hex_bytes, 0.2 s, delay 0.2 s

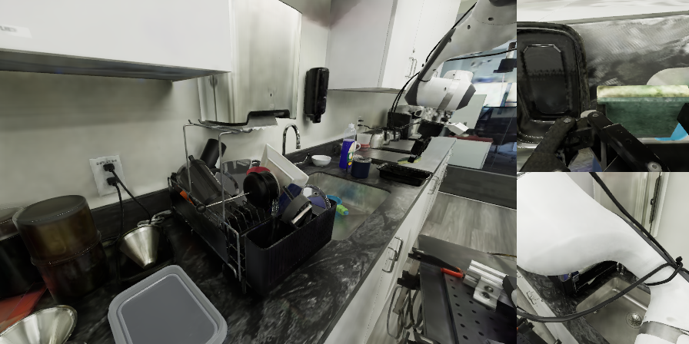R 680 252 834, -12 98 13, -77 -1 -64, 67. Camera 402, 0 34 94, 100 1 0

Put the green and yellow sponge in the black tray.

7C973184282A8097EDB2F
